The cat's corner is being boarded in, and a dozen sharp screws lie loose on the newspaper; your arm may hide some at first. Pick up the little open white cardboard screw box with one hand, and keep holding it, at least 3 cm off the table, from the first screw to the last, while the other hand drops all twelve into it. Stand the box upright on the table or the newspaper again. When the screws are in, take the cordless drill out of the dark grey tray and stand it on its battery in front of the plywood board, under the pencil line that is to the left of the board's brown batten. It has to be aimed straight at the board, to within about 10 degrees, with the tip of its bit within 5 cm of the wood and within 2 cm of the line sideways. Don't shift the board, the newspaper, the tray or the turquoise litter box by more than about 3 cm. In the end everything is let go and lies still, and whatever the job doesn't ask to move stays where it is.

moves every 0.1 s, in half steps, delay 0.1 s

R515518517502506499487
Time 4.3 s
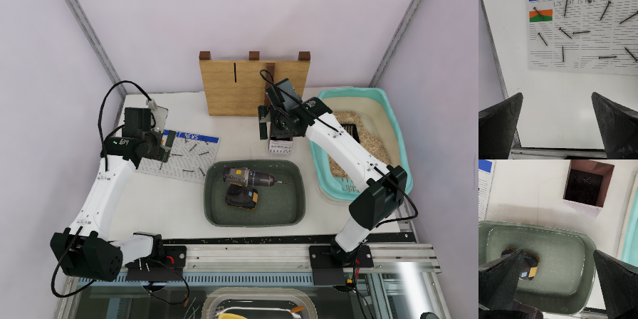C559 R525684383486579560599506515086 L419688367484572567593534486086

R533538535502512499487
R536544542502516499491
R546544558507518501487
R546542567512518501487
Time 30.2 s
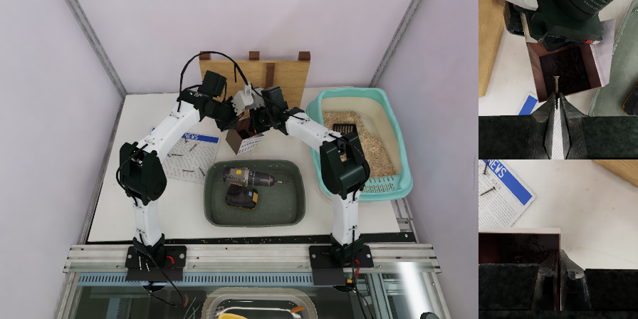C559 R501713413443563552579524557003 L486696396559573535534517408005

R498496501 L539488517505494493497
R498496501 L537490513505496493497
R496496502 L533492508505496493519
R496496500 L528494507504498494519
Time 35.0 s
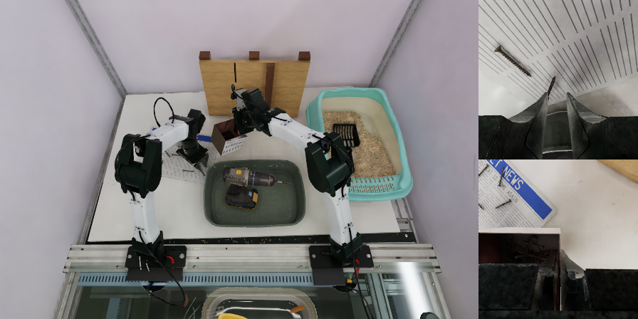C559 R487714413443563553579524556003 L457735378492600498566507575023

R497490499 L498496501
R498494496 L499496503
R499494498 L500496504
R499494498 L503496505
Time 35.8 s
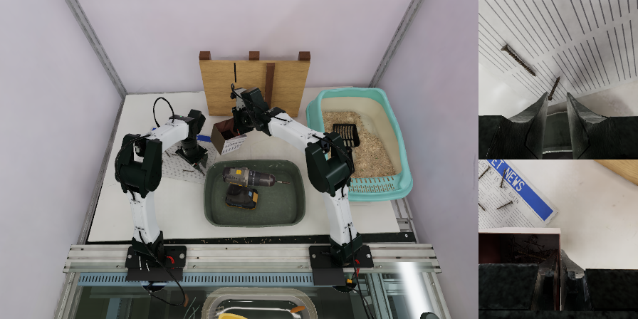C559 R486714413443563553579524556003 L456734378490600498565508576023

R499494498
R499494498
R499494498
R500494500 L497506499502496499500
R502494499 L492514497502490499500
R502494499 L492520497500490500500
R500494500 L490526494500490500500
R502494499 L492526493498494501500
R500494500 L492530493
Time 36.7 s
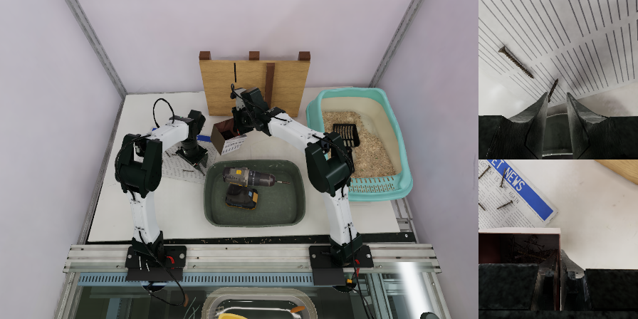C559 R486714413443563553579524556003 L456735378491600499564507577023

R500494500 L492532493498496501478
R500494500 L491534491496496502478
R500494500 L490530489496496502487
R500494500 L492524488496496502500
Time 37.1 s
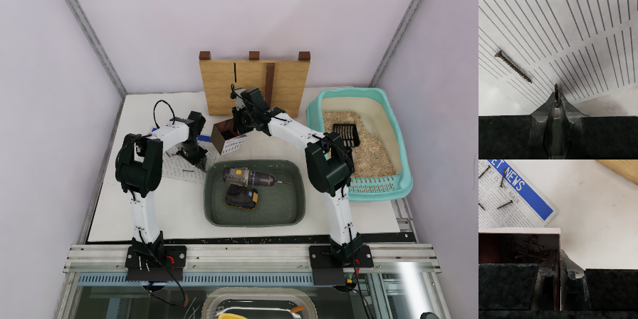C559 R486714413443563553579524556003 L456737378491600500563506577005

R500494500 L492504488503510496500
R500496500 L492486488510524493500
R500496500 L495468494518538487497
R500496500 L501448497523548482497
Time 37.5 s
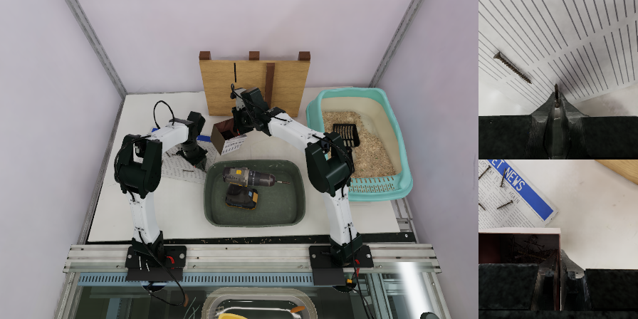C559 R486714413443563553579524556003 L456736378492600502567504574005

L511434508525552479497
L516432514529554477497
L520436513527556478497
L523440511527556478497
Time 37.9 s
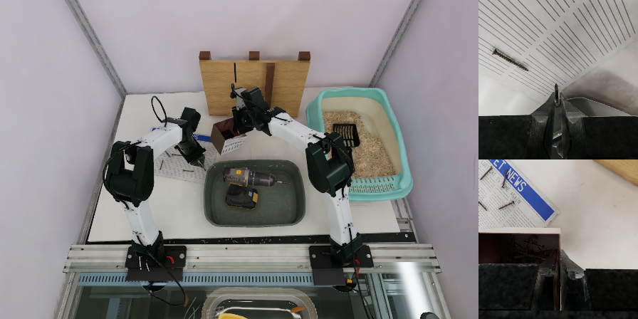C559 R486713413442562553579525557003 L457728378501599514582491557005

L524440513527556478497
L523436515529558477497
L525432519531558476497
L527426524534558474497
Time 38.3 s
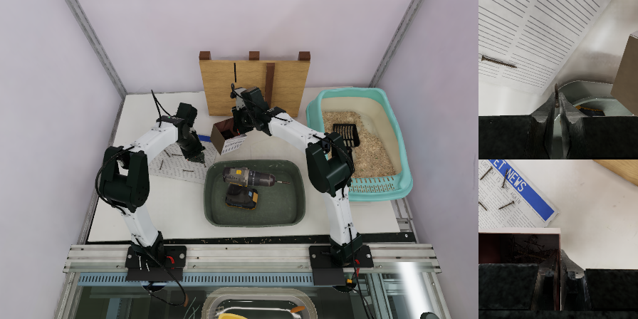C559 R486713413442562553579525557003 L458720377514597522593479531005

L532418529536558474497
L533414531538558473497
L532412529538560473497
L530414525537560471497
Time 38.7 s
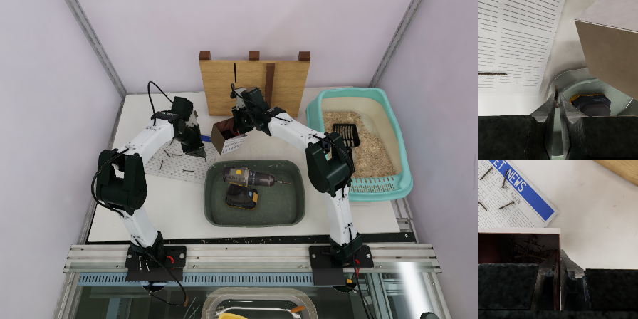C559 R486713413442562553579525557003 L460713379527592527595469509005

L530414521535560472497
L532414516535560472497
L534416515533560473497
L535422512532560474497
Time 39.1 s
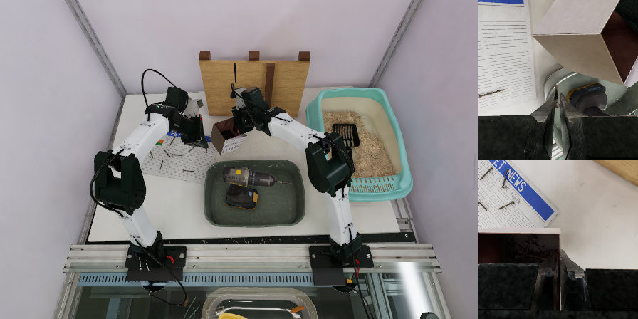C559 R486713413442562553579525557003 L463702383545583531589461477005

L536428514532562474497
L537438513527562473497
L540448514525562474497
L542450513525562474497
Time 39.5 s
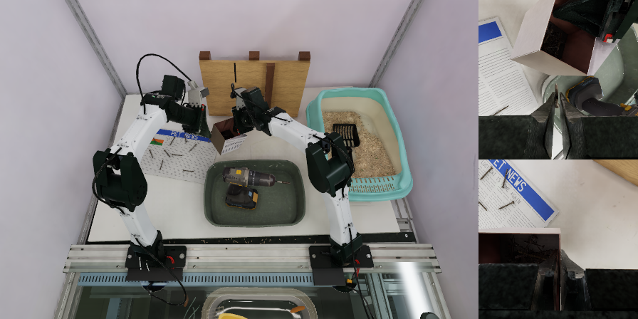C559 R486713413442562553579525557003 L466693387560575529576459450005

L547460515526560472497
L553470517526560472497
L558484519526562472497
L560492522526562472497
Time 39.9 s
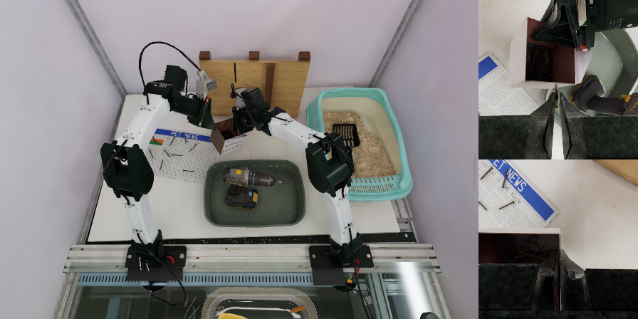C559 R486713413442562553579525557003 L470690392570568523560461431005

L557496517519548475497
L554498507512534479497
L543494497505522482497
L533490495504514485497
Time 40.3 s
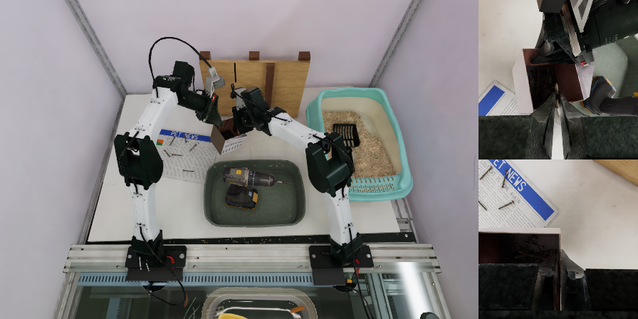C559 R486713413442562553579524557003 L475693397577562514544464418005

L522490496502512486525
L518492496502510486525
L487488500505504491521
L458484505506498499500
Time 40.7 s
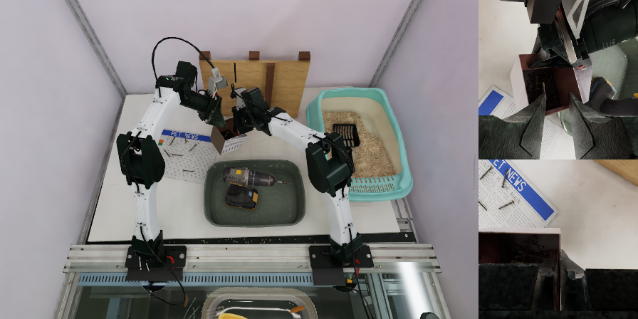C559 R486713413442562553579524557003 L476693397577562513543464417028

L428478508508492503500
L432478506508492503500
L422480509511488508500
L415486508515486513500
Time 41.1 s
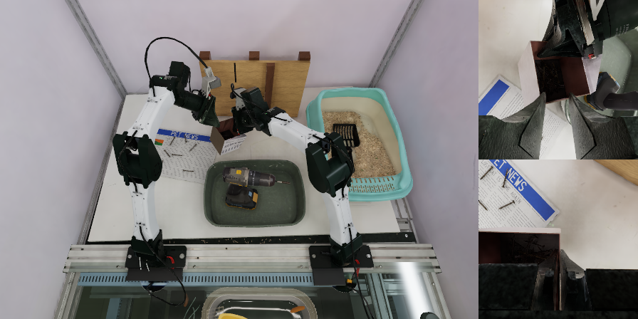C559 R486713412442562553578524557003 L470693398575564515546465419028

L401496510514484515500
L424496504512488510500
L438514506514490511500
L450536502512490512500
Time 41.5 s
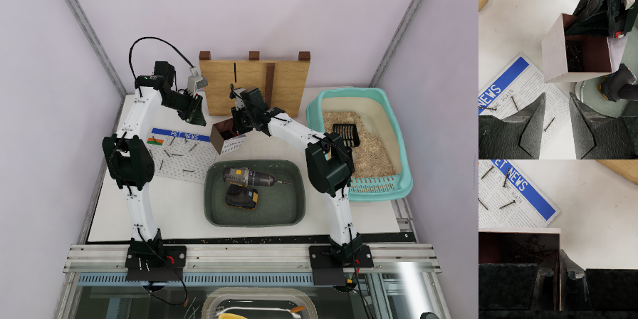C559 R486713412442562553578524557003 L455695400567570525558472423028

L450554507516488514500
L459534516518490509500
L460536524523488511500
L462540527525486510500
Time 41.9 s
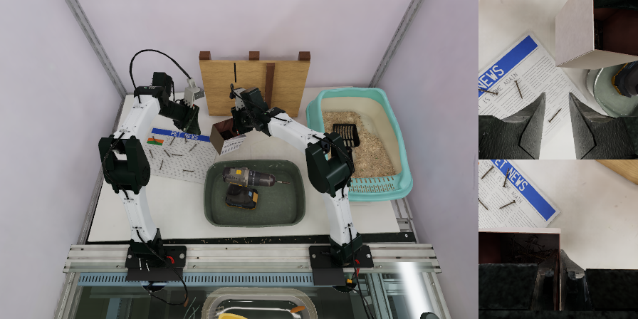C559 R486713412442562553578524557003 L451704398560575526563476426028

L464556522524482513500
L472538525522486509500
L472540529522482509500
L469542533523482511500
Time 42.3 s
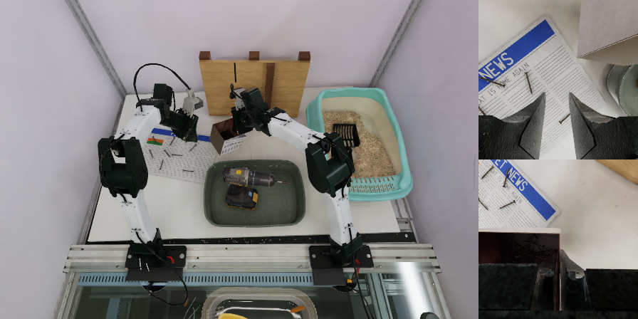C559 R486713412442562553578524557003 L446715398552579533569484429028

L468554526521480512500
L472542525520482508500
L480532527521484507500
L484524528521486506500
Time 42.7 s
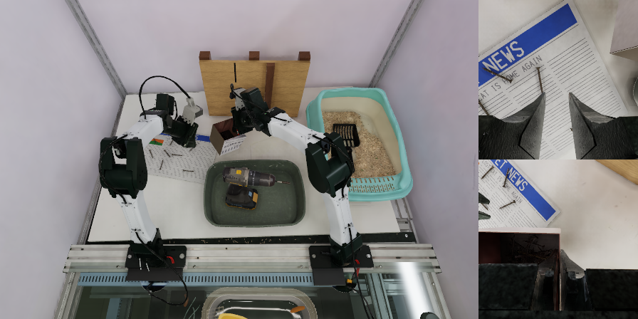C559 R486713412442562553578524557003 L442727399542582540575493434028

L488522526518488505500
L488518521517488503500
L494514519514490502500
L497516512512492501500
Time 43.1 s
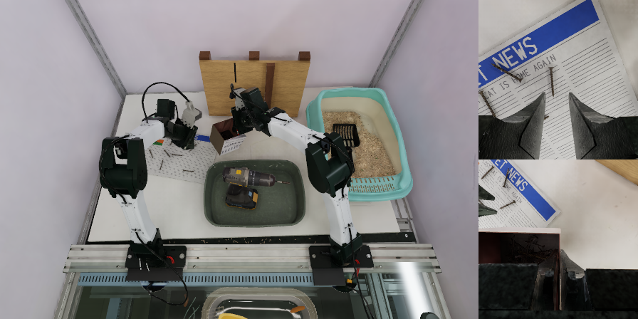C559 R486713412442562553578524557003 L440731400536582545579500438028

L500512513511494499500
L503514510511496499500
L505516506508496498500
L504520505506496499500
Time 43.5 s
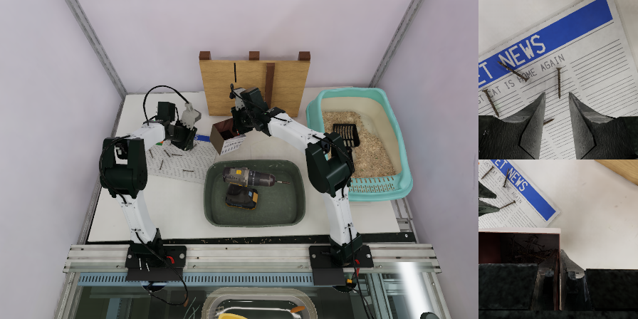C559 R485713412442562553578524557003 L438733401532581548581504441028

L507514505505498497500
L507512505505498497500
L508510503505500496500
L509512500
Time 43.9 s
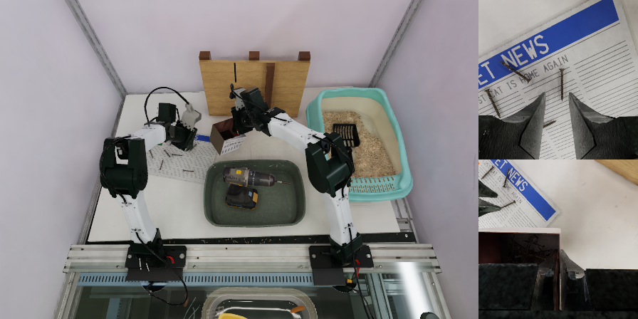C559 R486713412442562553578524557003 L438734402530581550581506442028

L510512497
L510512497
L510508497
L510504502
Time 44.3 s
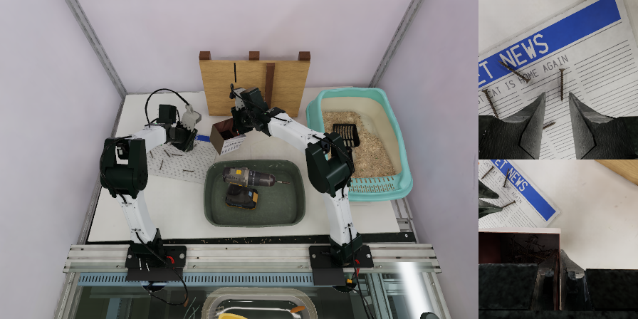C559 R485713412442562553578524557003 L438736402530581551582506443028

L508500503
L507500501
L505500497
L503500496
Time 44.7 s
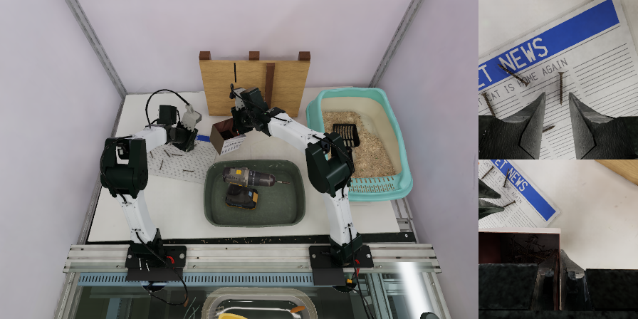C559 R485713412442562553578524557003 L439736402531580552582506442028

hold
hold
hold
hold
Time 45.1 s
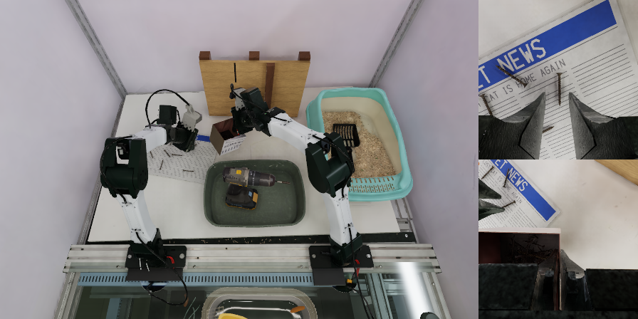C559 R485713412442562553578524557003 L439736402532579552581505442028

L502508499
L505516502
L505520502
L504522503
L500520504
L500520504
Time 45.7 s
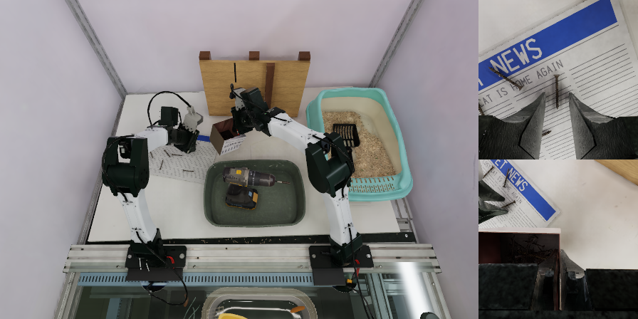C559 R485713412442562553578524557003 L440738402532580551581504442028

L499524503500498500472
L499530498498498501472
L496528495497498504483
L492526493495498504500
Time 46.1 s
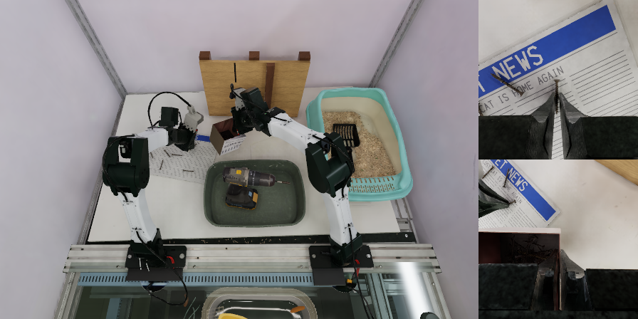C559 R485713412442562553578524557003 L441738404534577553581505441005

L493482490495506503500
L496438487495516503500
L502396486496524500497
L507356492502530499497
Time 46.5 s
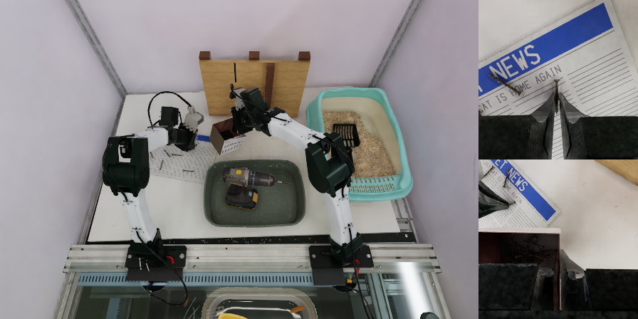C559 R485713412442562553578524557003 L441736402536580548579502438005

L511324499510534497497
L507358497510528497497
L507366488507528497497
L513376476501530497497
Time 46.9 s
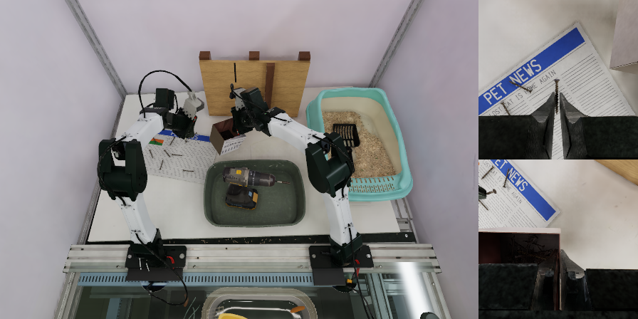C559 R485713412442562553578524557003 L444716404544576547570503429005

L520358477501532497497
L547354477505534496497
L569376469503536496497
L590434456496536497497
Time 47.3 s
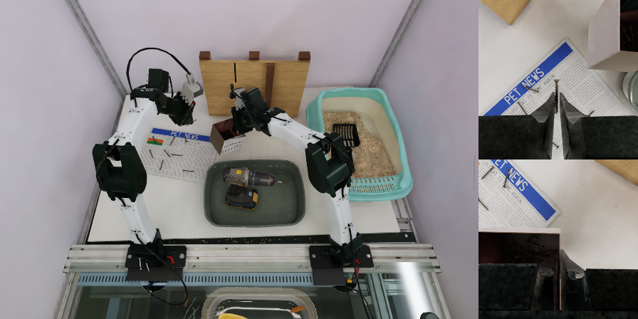C559 R485713412442562553578524557003 L447697406551573546562506422005

L600476454494534496497
L592500460493528499497
L584504471497524499497
L583498480501522497497
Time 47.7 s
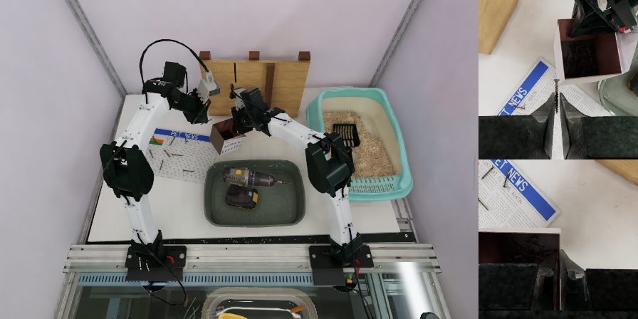C559 R485713412442562553578524557003 L463693400559574533547502412005

L586492485505522496497
L573488494506514495497
L556488502508508494497
L533486508509502496497
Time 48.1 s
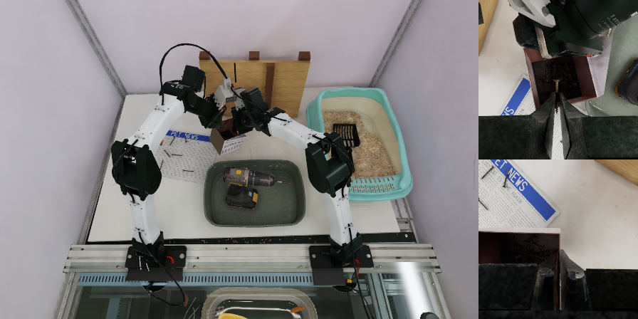C559 R486713412442562553578524557003 L474695396562574527539502408005

L519490511507500497497
L507494510505498497525
L503498507504498498525
L474496493502504504521
